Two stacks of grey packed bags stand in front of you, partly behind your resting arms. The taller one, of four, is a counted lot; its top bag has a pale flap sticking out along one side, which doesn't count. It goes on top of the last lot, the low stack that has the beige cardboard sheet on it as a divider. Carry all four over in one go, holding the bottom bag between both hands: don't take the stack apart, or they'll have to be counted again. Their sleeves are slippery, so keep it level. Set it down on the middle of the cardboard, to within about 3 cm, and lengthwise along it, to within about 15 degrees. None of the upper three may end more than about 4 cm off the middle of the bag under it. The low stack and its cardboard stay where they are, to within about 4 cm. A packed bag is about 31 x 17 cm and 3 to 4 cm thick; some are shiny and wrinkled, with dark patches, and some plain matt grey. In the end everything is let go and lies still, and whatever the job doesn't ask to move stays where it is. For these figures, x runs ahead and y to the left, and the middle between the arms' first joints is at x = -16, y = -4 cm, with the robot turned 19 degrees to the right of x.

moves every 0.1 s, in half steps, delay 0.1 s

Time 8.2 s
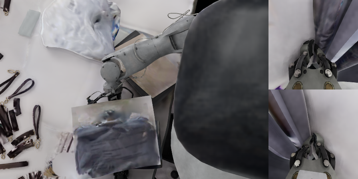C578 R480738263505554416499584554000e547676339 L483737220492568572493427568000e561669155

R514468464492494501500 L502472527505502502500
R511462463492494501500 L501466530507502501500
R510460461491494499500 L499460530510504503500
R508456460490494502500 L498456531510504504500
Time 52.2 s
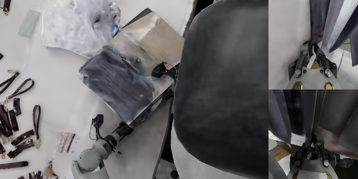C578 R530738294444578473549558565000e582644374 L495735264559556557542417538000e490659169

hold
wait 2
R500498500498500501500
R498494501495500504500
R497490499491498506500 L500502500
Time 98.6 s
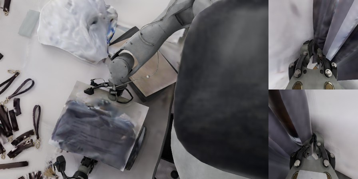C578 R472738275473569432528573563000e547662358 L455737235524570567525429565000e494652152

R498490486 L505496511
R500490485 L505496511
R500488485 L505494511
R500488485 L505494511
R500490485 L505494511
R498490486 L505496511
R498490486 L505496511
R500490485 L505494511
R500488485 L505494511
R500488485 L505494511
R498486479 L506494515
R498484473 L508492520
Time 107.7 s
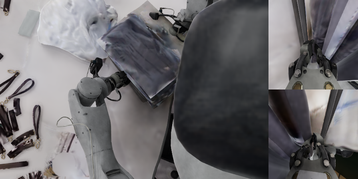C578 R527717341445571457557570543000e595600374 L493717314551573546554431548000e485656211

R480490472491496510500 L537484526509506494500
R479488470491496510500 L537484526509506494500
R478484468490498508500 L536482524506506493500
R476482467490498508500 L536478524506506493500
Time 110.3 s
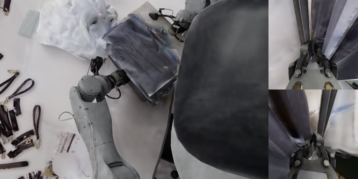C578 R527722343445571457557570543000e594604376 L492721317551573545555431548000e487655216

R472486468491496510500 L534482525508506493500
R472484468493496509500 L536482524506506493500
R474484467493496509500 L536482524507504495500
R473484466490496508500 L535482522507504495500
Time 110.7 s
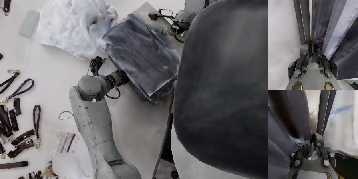C578 R527723343445571457557570543000e594605376 L492722317552573545555431548000e487655217

R473484466490496508500 L535482522509506494500
R473482466491496510500 L534484521509506494500
R473480466491496510500 L534484521506504493500
R473478466491496510500 L534482521506504493500
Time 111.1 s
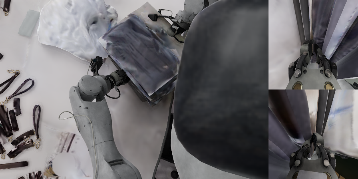C578 R527724343445572457557570543000e594606376 L492722317552572546555431547000e487655217

R473478466491496510500 L534482521506504493500
R473478466491496510500 L534482521506504493500
R473478466491496510500 L534482521506504493500
R473478466491496510500 L534480521507506495500
R473478466491496510500 L534480521507506495500
R473478466491496510500 L534480521506504493500
R473478466491496510500 L534480521506504493500
R473478466491496510500 L534480521507506495500
R473478466491496510500 L534480521507506495500
R473478466491496510500 L534480521507506495500
R479482470491496510500 L528484515507506495500
R483486474491496510500 L522486511506504493500
R489490479490498508500 L515488505506504493500
R493494483492498507500 L509492501504504494500
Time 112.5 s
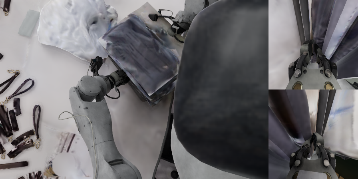C578 R527724343444570456556571542000e594606376 L492722317552572546555430546000e487655217

R499496487493498505500 L503496497
R504498494495498504500 L495498493
R512496504 L483498485
R520496513 L471496477
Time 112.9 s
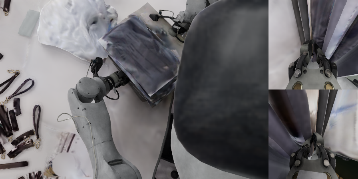C578 R527724342442567454553574540000e593607376 L492722316555570546554428544000e487655217

R525498520 L463498472
R527502524 L464498476
R517502515 L477498486
R509500507 L489498494
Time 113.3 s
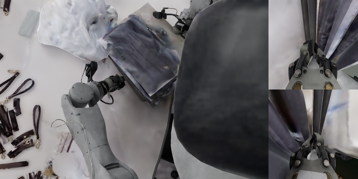C578 R531723345442566453553575540000e594606376 L487722312555569546554428544000e486655215

R503498503 L496498500
hold
hold
hold
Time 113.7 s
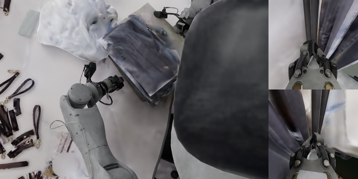C578 R532723346442567453553575540000e594605376 L486722311555569546554428544000e485654215

hold
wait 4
R504506494 L504506494
R508510488 L509510490
R513518480 L514522481500502500500
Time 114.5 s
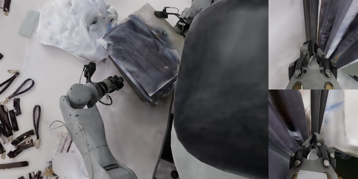C578 R533724346442567453553574541000e594605376 L486722311555569547554428544000e485655214

R518524471498502501500 L519528477
R521526466498504501500 L520532475500504500500
R520526464 L520532475
R514526466498502501500 L520532479
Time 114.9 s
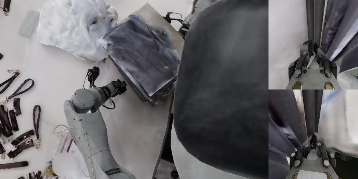C578 R536728341441567455554574540000e593608377 L489727307556569546554428542000e486657211

R508526471 L520530485500502500500
R503518481498502501500 L514520492
R497516488 L510518498
R494516490 L510520503
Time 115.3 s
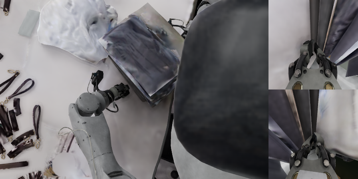C578 R538733337440566455554575539000e592613377 L492731305557569545555427542000e488659209

R494512490 L509516501
R493510492 L507514501
R491512495 L505514502
R491512493 L510516503
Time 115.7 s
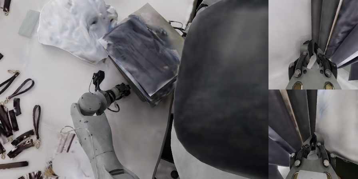C578 R537735336441566455554575539000e592615378 L493733305557569545555427542000e489660211

R491508495 L508514503
R490508496 L508512503
R490510496 L505512502
R490506496 L504510500
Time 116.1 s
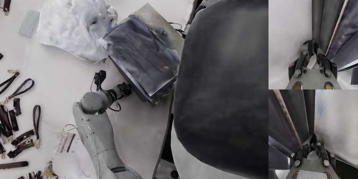C578 R537737335441567455554575539000e592617378 L494735306557569545555427542000e490660212

R492502497 L504508498
R493500499 L502504499
R494500500 L502504499
R494498500
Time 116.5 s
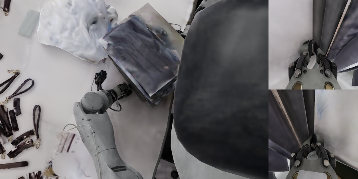C578 R536738335441566455554575539000e592618378 L495736306557569545555427542000e490661213

R496498500
hold
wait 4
R497500497 L503500501
R496500495 L506500504
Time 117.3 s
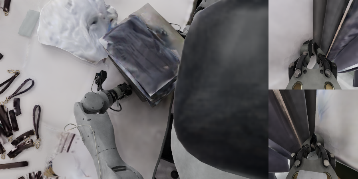C578 R536737335440566455554575539000e592619378 L495736306557569545555428542000e490661213

R493500494 L507500506
R493500494 L509498505
R493498494 L507498506
R493498494 L507498506
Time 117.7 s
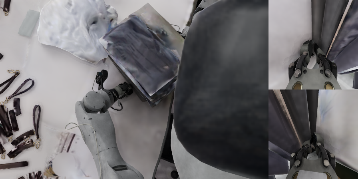C578 R534737334440566455554575539000e591619378 L496736307557569545555428542000e490661213

R492498497 L507498506
R491498495 L508498503
R493496494 L509496505
R493494492 L509496505
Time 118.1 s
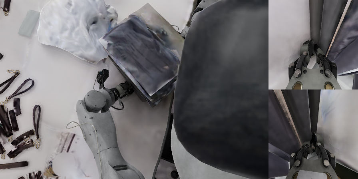C578 R534738333441567455554574539000e591619378 L497736308556569545555428542000e491661213

R490494491 L509496507
R490492491 L509494507
R490492491 L512494508
R488490492 L512492508
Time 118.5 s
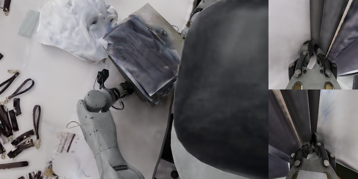C578 R534738333441568456555574540000e591619378 L497737308556570545555428543000e491661213

R487490490 L513492510
R489490489 L515492509
R489490489 L516492508
R491490489497498503500 L519492505504500498500
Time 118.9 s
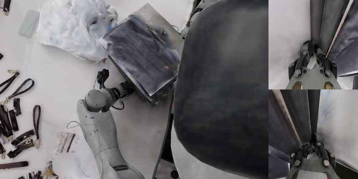C578 R534738333441568456555573540000e591619378 L497737308556570545555429543000e491661213

R494490490497496503500 L523492504
R494490490497494503500 L526492500503498497500
R495490487497494503500 L528492499
R495490487495494504500 L527492498503498497500
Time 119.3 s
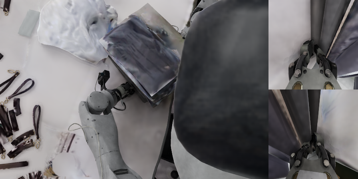C578 R534738333442568455554573541000e591619378 L498737307554570546554429545000e491662209

R495492489495494504500 L528490499503498497500
R495492489497494503500 L528490499503498497500
R493492488497494503500 L526490500504498498500
R493490488497496503500 L523490504
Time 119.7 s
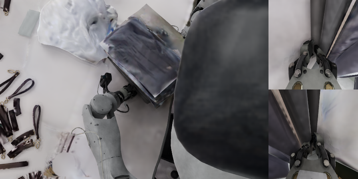C578 R535738333444568452553574542000e591619378 L500737305552570548553429547000e491664205

R493490488497496503500 L525490503503500497500
R493490488497494503500 L525490503503498497500
R493490488497496503500 L523488504
R493490488497496503500 L521488504
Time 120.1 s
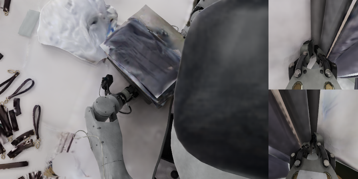C578 R536738333445568451552573544000e591619378 L502737304551570549551429548000e491665202

R493490488497496503500 L521488504503500497500
R493490488495496504500 L522488506
R491490489495496504500 L520488507
R490490487 L518488508
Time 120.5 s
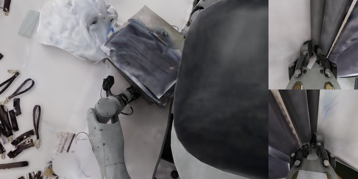C578 R536738333446568450551573545000e591618378 L503737303551570550551429549000e492666200

R488490487 L515488509
R488490487 L515488509
R488490487 L515488511
R488490487 L515488511
R488490487 L515488511
R488490487 L515488509
R488490487 L515488509
R488490487 L515488511
R488490487 L515488511
R488490487 L515488511
R488490487 L515488511
R492494490 L511490506
R495496493 L508492503
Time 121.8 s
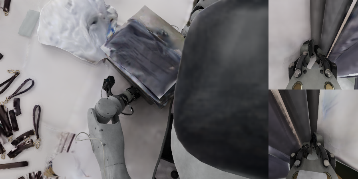C578 R537738333446568450551573545000e591618378 L504737303551570550551429549000e492666200

R499498498 L504496498
R504500500 L498498496
R510500504 L494498490
R517500510 L488498486
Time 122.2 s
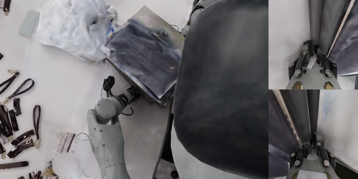C578 R536737333445566449549575544000e591619378 L504737303552569550551428547000e492666199

R525498518 L479494480
R529496523 L477488481
R529490525 L475482480
R529484525 L475478480
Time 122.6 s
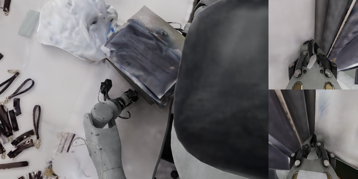C578 R539736336445565448549576543000e592617378 L501736299552569550550428547000e491665197

R522490517 L482484488
R512498508 L492492497
R507500501 L500496500
R504500500 L498496501
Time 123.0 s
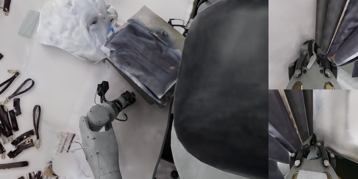C578 R542735338445566448549575544000e592614377 L498734297552569550550428547000e489664194

R505500502
R507500501
R504500500
hold
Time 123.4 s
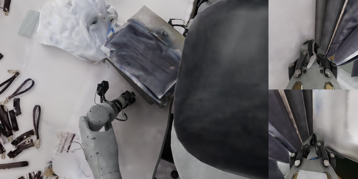C578 R542735338445566448549575544000e592614377 L498734297552569550550427547000e489664194

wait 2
R506492515501502497500 L494490490501496502500
R511482528501504497500 L487480479
R518468551503508497500 L477464464500496500500
R524458566505510496500 L472452453498494501500
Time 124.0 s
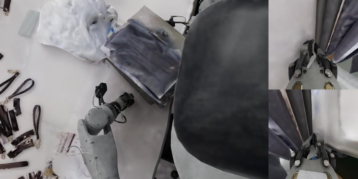C578 R544732342445566450551575543000e593610377 L496731294551569551550428548000e489663189

R517454575507510495500 L465446445499494503500
R507452575506510493500 L470446441501496502500
R484454567505508496500 L477458453499494503500
R469456562504508498500 L484468466498494505500
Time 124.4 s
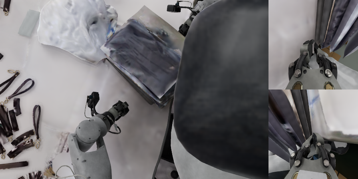C578 R547723355445570455557571541000e594600375 L490721283548570552548429551000e487659178

R464460560504510500500 L491472471499496503500
R459462558504510500500 L489476472499496503540e508496467
R453462554504508498500 L491480471499494503540e511496468
R448462552504508498500 L496480474499494503540
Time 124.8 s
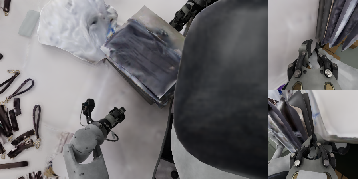C578 R540716366443572460561570537000e595594373 L487716277545572553548431554019e487657170

R466476533 L498488484499498503540
R468476532503504501500 L497486486499498503540
R460470540502508499500 L496482480498496501540
R448460553503508501500 L491480473499496503540
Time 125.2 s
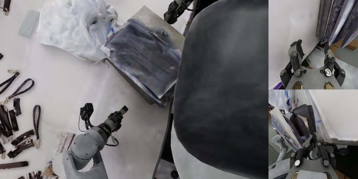C578 R533711373442573464564568535000e595592372 L486713273542573553547432556077e488655166

R466474533 L496488484499498503537
R463476532503506501500 L498490486498498501522
R454472536502508499500 L498486484498496501509
R443464545504508500500 L495484476499494503500
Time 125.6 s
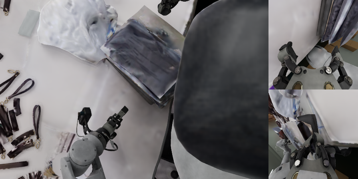C578 R526705380441574467567567532000e595592372 L485710269540575553546433559119e488653161

R462476528 L499490487
R454482514501506502500 L500492489
R439482510499508498500 L497490488498498501500
R423474512500508500500 L496488484
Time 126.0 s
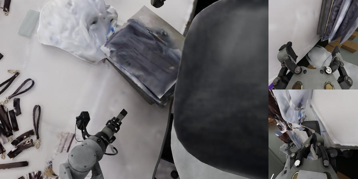C578 R519701386441575471569566531000e595592372 L484708266538575554546434560120e489652158

R420480500501508502500 L497490488
R419488487501508502500 L498492490
R418490479499508503500 L499494492
R446492485500504504500 L500496496
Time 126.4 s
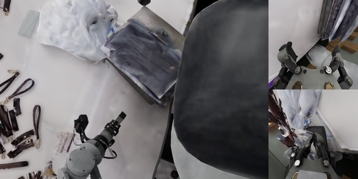C578 R503698386441577476572564526000e594598374 L483707263537576553545435561120e490650156

R448494482500504504500 L502496499
R436496481500508500500 L502496499
R419492470499506503500
R446494479
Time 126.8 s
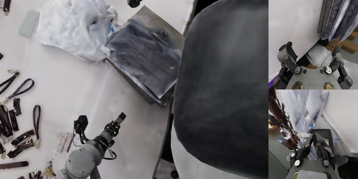C578 R492698384440577480574563522000e592605376 L483706262537576553545435561120e490650155

R447494481499504503500
R438496484500508500500
R418490473500508504500
R445494481500504504500
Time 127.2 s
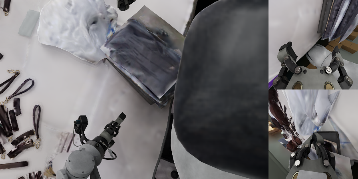C578 R482697380440578483575563520000e589615378 L483706262537576553545435561120e490650155

R446494479497504503500
R436498481500508500500
R419494470499508503500
R443492476498504505500
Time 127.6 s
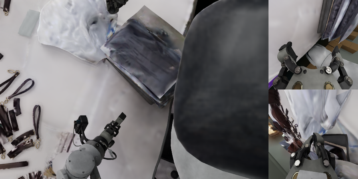C578 R471698377440579486577562517000e584628378 L483706262538576553545435561120e490650155

R445496477498504505500
R439506477500506500500
R435508468
R434512464
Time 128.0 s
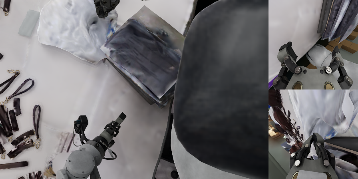C578 R460698373439578488577562514000e575639377 L483706262538576553545435561120e490650155

R434520466500502500500
R455514473
R456514471
R456520477e454512488
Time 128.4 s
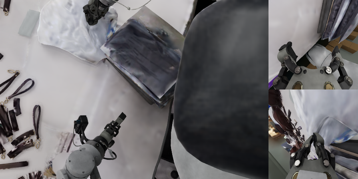C578 R450702368439578488577562513000e565646373 L483706262538576553545435561120e490650155

R460520471e458506491
R469520476498498496500
R475522480
R478522479
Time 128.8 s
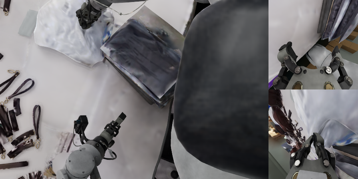C578 R443704364439578488577562513000e559648372 L483706262538576553545435561120e490650155

R483522479
R486520482
R490516485e483490500
R493516488e484486502
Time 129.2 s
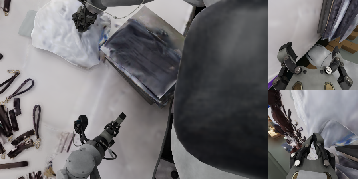C578 R439706362439578488577563513000e555649370 L483706262538576553545435561120e490650155

R497518493
R495520493
R494522491
R501522493
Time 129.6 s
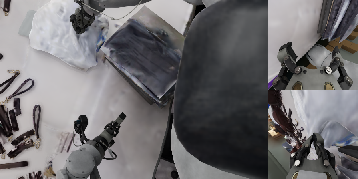C578 R437706360438578488577563513000e552648370 L483706262538576553545435561120e490650155

R506520493502500495500e494496500
R509520494501500493500e494494502
R509520496501500493500
R509520496
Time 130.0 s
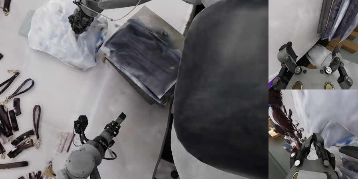C578 R436706360438578488577563513000e551647370 L483706262538576553545435561120e490650155

R509520496
R509520496
R509520496
R509520496
R509518496
R509514496
R509512496
R513510499500498496500
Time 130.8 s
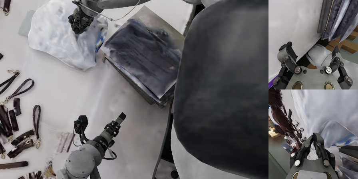C578 R436706360439578488577562513000e551647370 L483706262538576553545435561120e490650155

R515510500
R518510508499496498500
R520510513499494498500
R525510520500494496500
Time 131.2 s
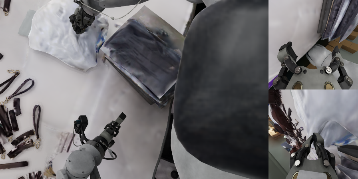C578 R437706360439578486577562514000e552646371 L483706262538576553545435561120e490650155

R527510524502496495500e515474516
R526508526503496497500e515474516
R526506526504494498500
R525504524502494499500
